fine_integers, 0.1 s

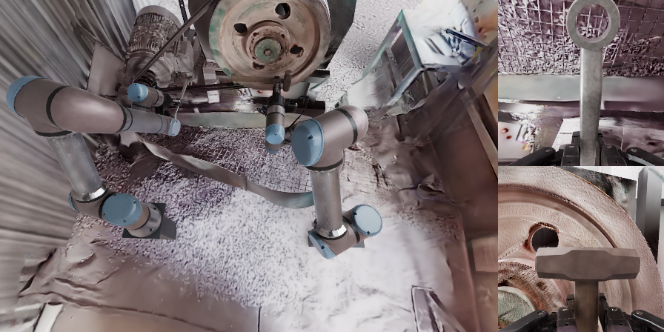R 611 -120 749, 100 -4 -5, -6 -4 -100, 28. L 614 386 553, 50 -26 -82, 11 96 -24, 19. Camera -179 -9 1555, 41 0 -91, 4 -100 2
61078,-12042,74909,-12665,12553,-12419,2771,61367,38626,55344,529,25800,-3557,1857

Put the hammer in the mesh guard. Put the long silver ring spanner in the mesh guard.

60858,-12073,75299,-12562,12510,-12434,0,61140,38613,55526,511,25750,-3603,13
